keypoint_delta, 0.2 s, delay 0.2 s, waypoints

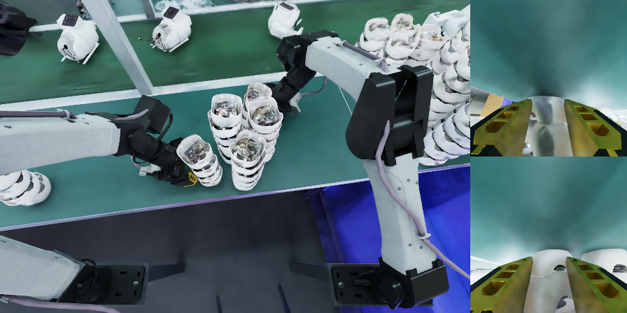R 77 521 389, -53 83 -18, 32 0 -95, 45. L -116 528 214, 54 84 -1, 3 -1 100, 45. Camera 549, -1 90 43, 100 1 0

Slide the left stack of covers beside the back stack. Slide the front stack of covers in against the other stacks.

R478503494497498482503498494 L520500501504497489504495499
